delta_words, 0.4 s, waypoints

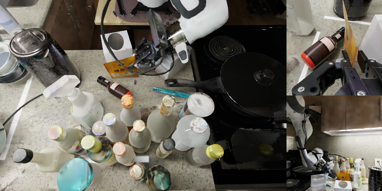R -43 475 374, -81 58 -12, -19 -6 98, 23. Camera 592, 0 90 45, 100 0 0

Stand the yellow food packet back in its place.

R left 14 up 17 near 8 tipaway 8 cw 1 tipright 23 open 1
